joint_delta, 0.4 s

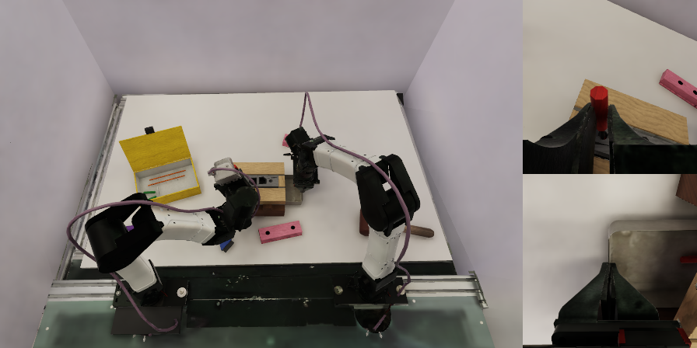R joints 28 108 73 -42 7 29, 321 -140 36, 26 0 -97, 3 100 1, 2. L joints -60 94 38 41 -68 -34, 315 66 146, 98 16 -10, 19 -93 32, 13. Camera -177 -4 944, 52 0 -85, -1 -100 0

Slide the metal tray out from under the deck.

R500500500500500500498 L488547495537486490487
